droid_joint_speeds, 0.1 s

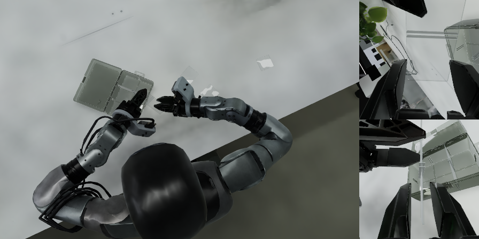R joints -16 -50 13 -34 80 35 5, 243 -34 133, 50 81 -32, 60 -59 -54, 18. L joints -63 68 -65 -39 37 15 -35, 284 8 143, 56 -62 -56, -7 63 -77, 46. Camera 94 -35 846, 11 -5 -99, -39 -92 0

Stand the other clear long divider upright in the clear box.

[-0.05, 0.02, 0.04, 0.03, -0.01, 0.00, -0.01, 0.78, 0.00, 0.00, 0.00, 0.00, 0.00, 0.00, 0.00, 0.99]
